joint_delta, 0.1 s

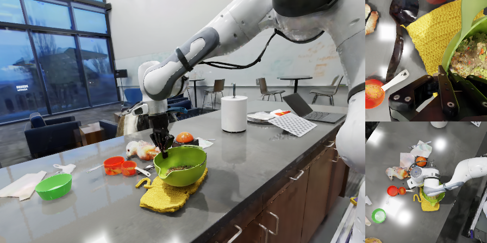R joints -27 26 42 -105 -19 118 -69, 594 109 103, -10 -2 -99, -99 -3 10, 5. Camera 27 482 412, 74 -62 -26, -65 -75 -7

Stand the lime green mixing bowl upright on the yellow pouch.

R494501500489508526486495
